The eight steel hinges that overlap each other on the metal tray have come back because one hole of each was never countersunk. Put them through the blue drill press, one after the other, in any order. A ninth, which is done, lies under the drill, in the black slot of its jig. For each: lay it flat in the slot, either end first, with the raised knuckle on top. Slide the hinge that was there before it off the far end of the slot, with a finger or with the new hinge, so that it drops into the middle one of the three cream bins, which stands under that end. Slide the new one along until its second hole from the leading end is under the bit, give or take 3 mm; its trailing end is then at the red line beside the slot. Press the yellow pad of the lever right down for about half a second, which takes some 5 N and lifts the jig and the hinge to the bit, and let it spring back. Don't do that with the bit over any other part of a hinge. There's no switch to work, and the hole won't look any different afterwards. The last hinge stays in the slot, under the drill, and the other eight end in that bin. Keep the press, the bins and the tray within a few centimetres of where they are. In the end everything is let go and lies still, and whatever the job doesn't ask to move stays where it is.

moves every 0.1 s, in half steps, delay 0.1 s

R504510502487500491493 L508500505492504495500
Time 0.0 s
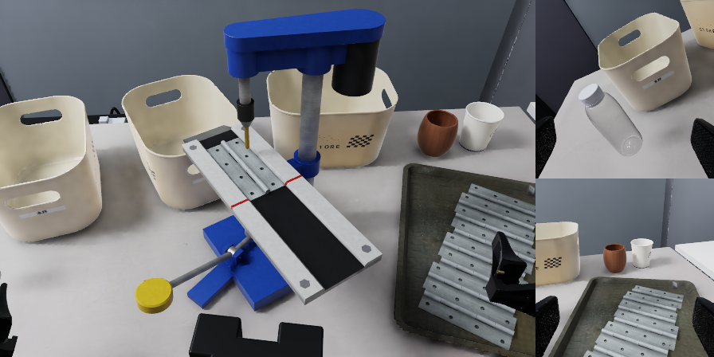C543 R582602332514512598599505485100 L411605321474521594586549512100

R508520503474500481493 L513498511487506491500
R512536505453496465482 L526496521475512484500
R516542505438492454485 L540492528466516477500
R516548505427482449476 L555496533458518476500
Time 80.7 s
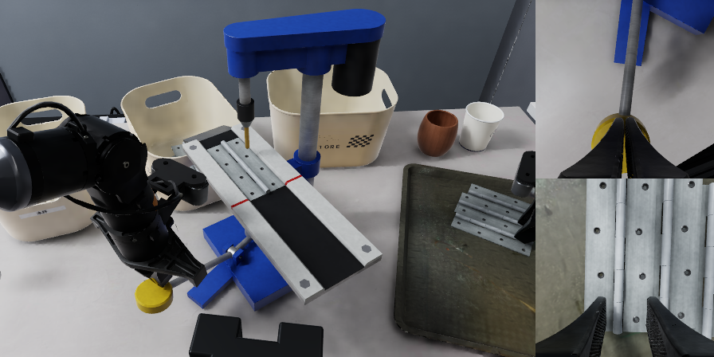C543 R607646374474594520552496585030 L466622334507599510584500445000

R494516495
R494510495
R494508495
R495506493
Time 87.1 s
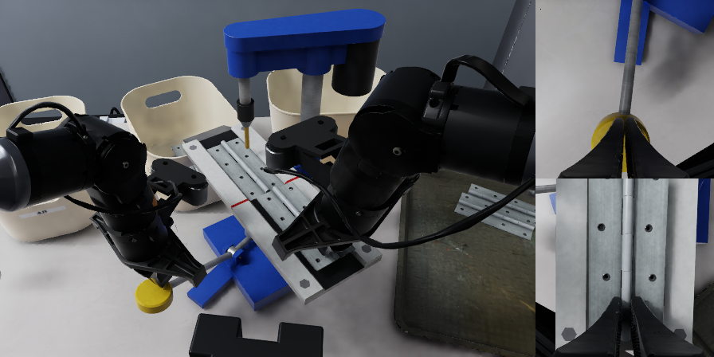C543 R516601332483595527584499554007 L466622334507599510584500445000

R500496500
hold
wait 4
R500512500
R500524500498500498493
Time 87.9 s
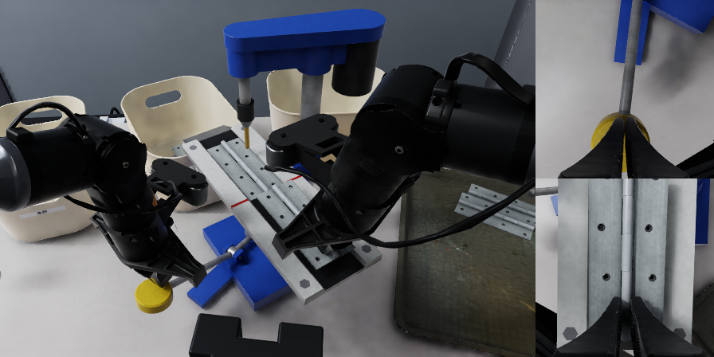C543 R516600332483594528584500554007 L466622334507599510584500445000

R502534500
R504540498496500496493
R504536498500500498493
R502528498504502500493
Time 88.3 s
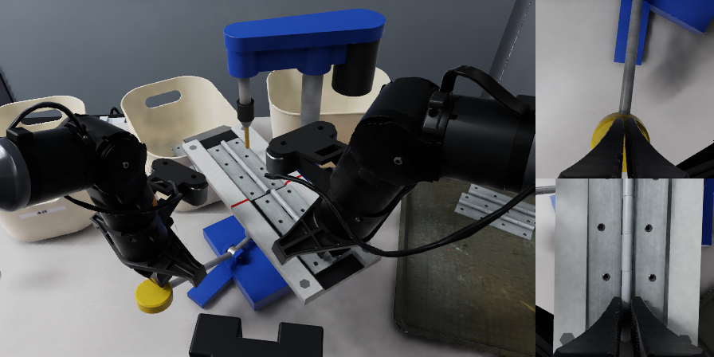C543 R516604332482594528584500554007 L466622334507599510584500445000

R504522500514502505514
R506518501523502512500
R506518501527500515496
R510514501527502513490
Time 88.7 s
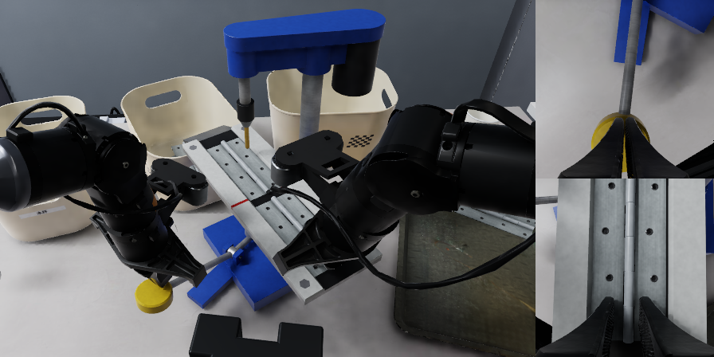C543 R516604332474589539584501554012 L466622334507599510584500445000

R510514501518502506500
R508514501506502501500
R508512501500500496492
R508512499498500496491
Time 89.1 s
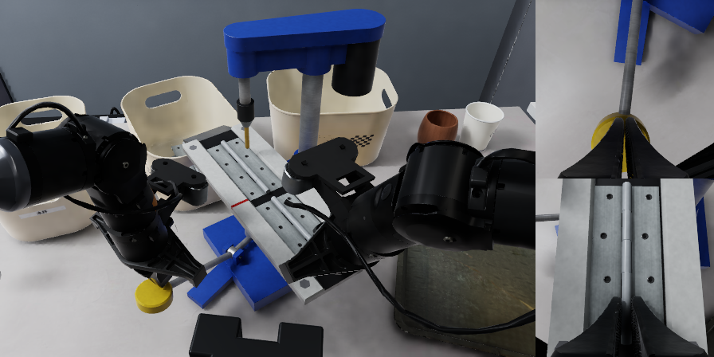C543 R516604333471584545585501553007 L466622334507599510584500445000

R504512502498500496493
R501512508499498494493
R494512520499498494494
R487510531
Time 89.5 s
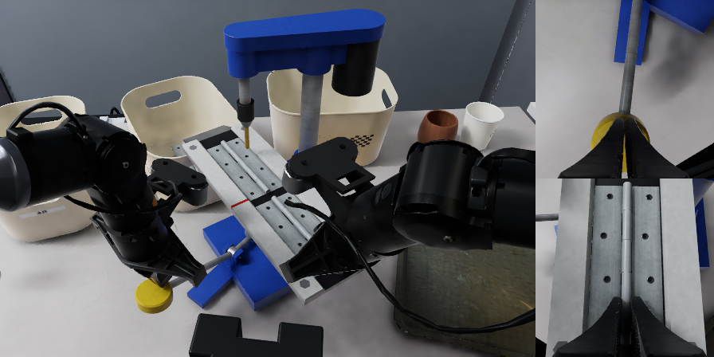C543 R516604333471584545584500554007 L466622334507599510584500445000

R476510544
R471510551496500496493
R464510559
R462510563
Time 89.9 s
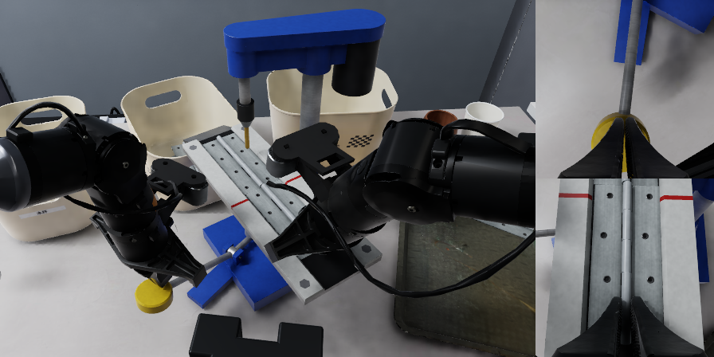C543 R510604342472585545585500553007 L466622334507599510584500445000

R460508566
R460510566
R460510566
R462510567
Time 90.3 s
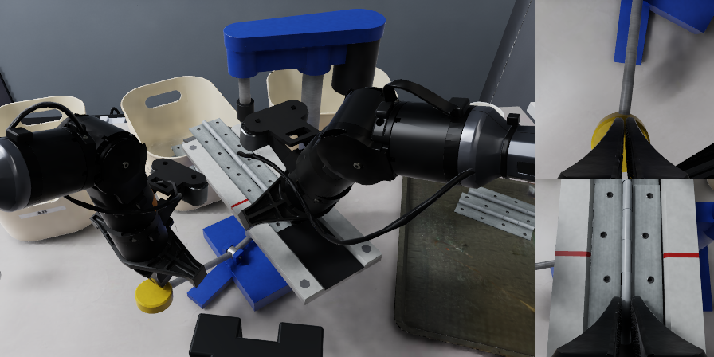C543 R504604352472585544585500553007 L466622334507599510584500445000

R466508559
R469506551
R478506538
R485504529
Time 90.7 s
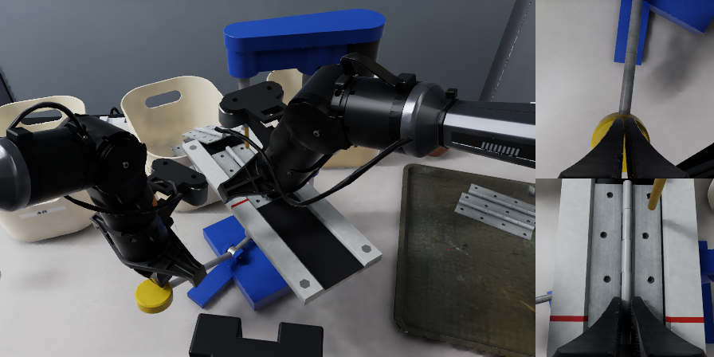C543 R498604361472585545584500554007 L466622334507599510584500445000

R493506515
R499506508
R502508502
R502508502
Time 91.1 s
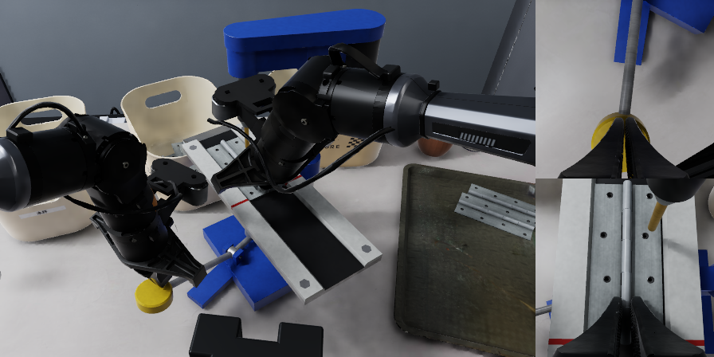C543 R497604363472585544584500554007 L466622334507599510584500445000

R502508502
R502508502
R502508500
R504506500
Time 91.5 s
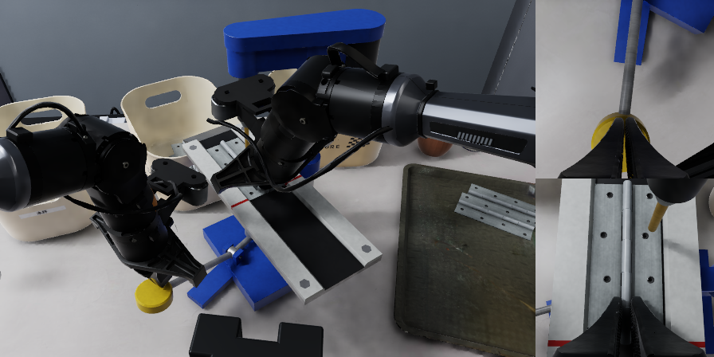C543 R497604363472585544584500554007 L466622334507599510584500445000

R504504500
R502504500
R502504500
R502504500
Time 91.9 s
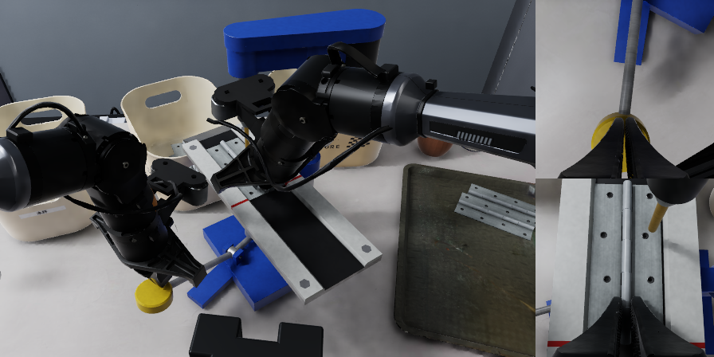C543 R496604363472586544584500554007 L466622334507599510584500445000

R502504498
R502504498
R502504498
R502504500
R502504498
R502504498
R502500500500500498524
R502496500500500498524
R509488489500500500517
R514482479
R541472454
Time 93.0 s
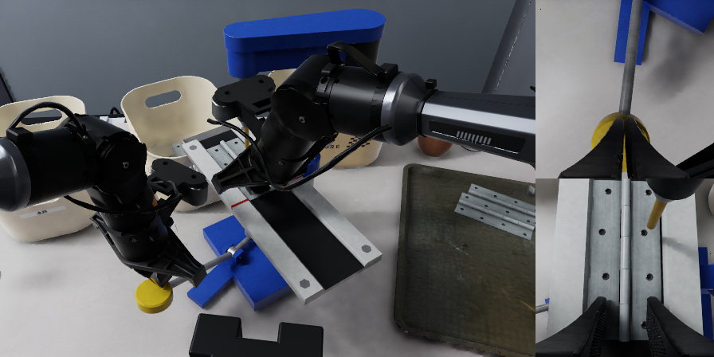C543 R498604362473586543584499554030 L466622334507599510584500445000

R567462432
R607464434500494498500
R635472449498488496500
R655486479497482494500
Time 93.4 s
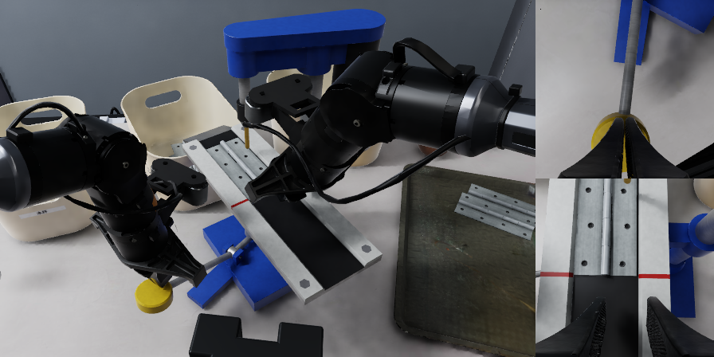C543 R514598353474586543583498555030 L466622334507599510584500445000

R659498497495478493500
R657510515495476493500
R654516525497476494500
R649522534497474494500
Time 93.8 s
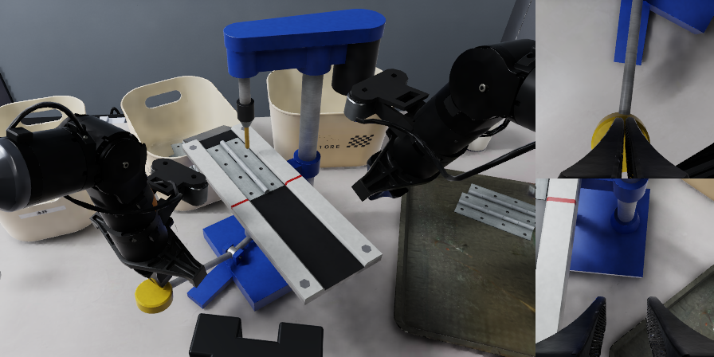C543 R542599355474590536578498563030 L466622334507599510584500445000

R645526542499474494500
R642538548497474494500
R640542553497476494500
R637548559499476494500
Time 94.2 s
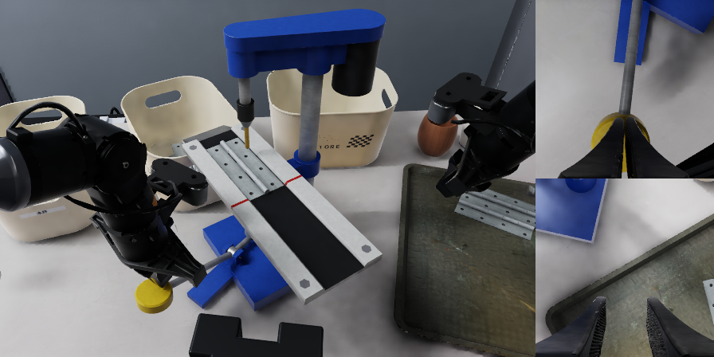C543 R568606363473592529570498572030 L466622334507599510584500445000

R635554561499476494500
R631564561499476494500
R629572558499478492500
R619588554499478492500
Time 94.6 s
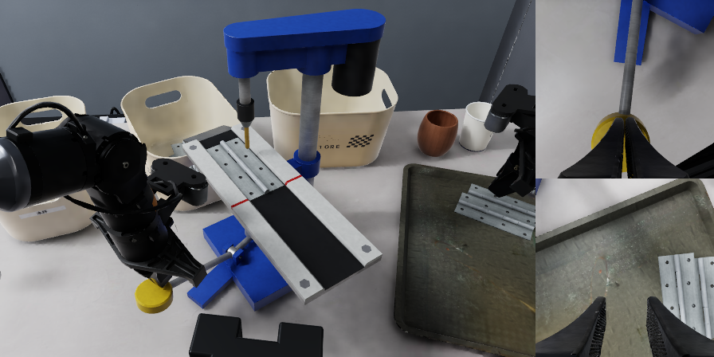C543 R591617373473593524561497579030 L466622334507599510584500445000

R614600551499478492500
R592606543499484494500
R575606535503490494500
R548590525503496494500
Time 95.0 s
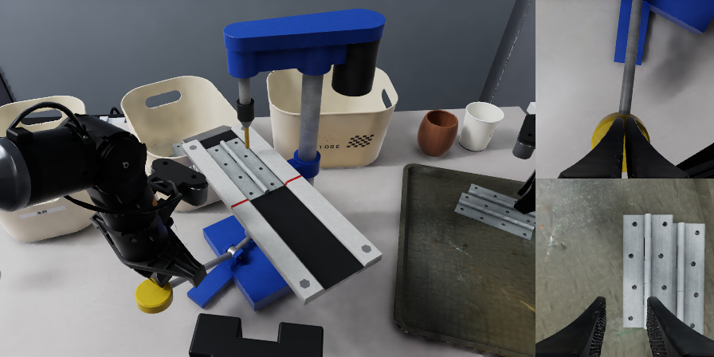C543 R606636379472594518553500585030 L466622334507599510584500445000

R531574517505498494500
R515550515506500497500
R505534511
R502524504
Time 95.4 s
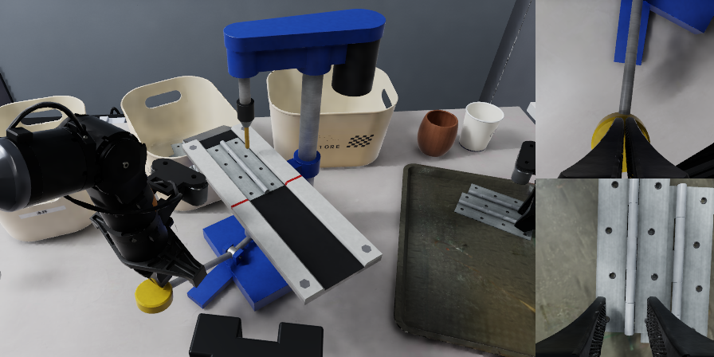C543 R610646381474595519552497586030 L466622334507599510584500445000

R500518502
R500512502
R498508500
R498508500
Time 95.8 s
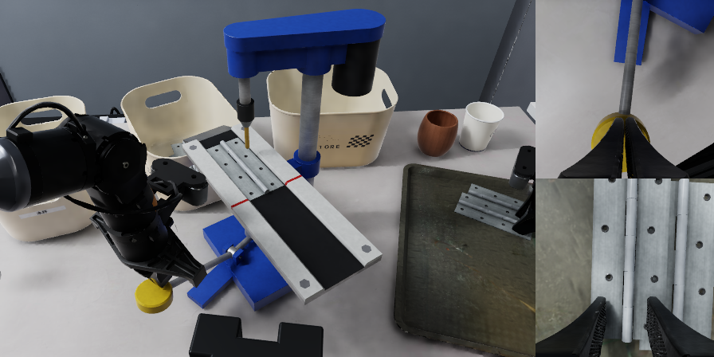C543 R610648381474595520551496586030 L466622334507599510584500445000

R498508498
R498508498
R498508498
R498508498
R498508498
